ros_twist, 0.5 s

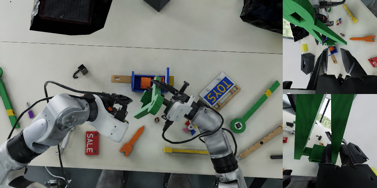R 333 8 159, 48 88 0, 75 -41 52, 16. L 263 66 192, 26 -63 -73, -73 36 -57, 29. Camera 145 19 834, 24 2 -97, 10 -100 0

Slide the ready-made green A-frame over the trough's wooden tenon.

right_twist: {linear: {x: 0.061, y: 0.047, z: -0.020}, angular: {x: -0.22, y: 0.26, z: -0.23}}
right_gripper: {position: 0.000}
left_twist: {linear: {x: 0.004, y: -0.001, z: -0.003}, angular: {x: 0.44, y: -0.79, z: -0.50}}
left_gripper: {position: 0.032}
